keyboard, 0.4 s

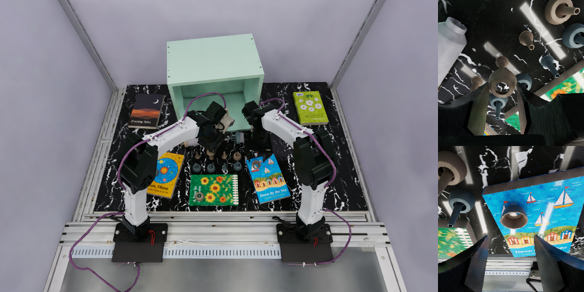R 133 881 456, -1 100 -1, 100 1 1, 55. L -54 874 500, 24 94 26, 74 0 -68, 34. Camera 957, -2 86 51, 100 2 0

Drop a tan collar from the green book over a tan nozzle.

R> d4 f27 w1 L> f21 w6 x11
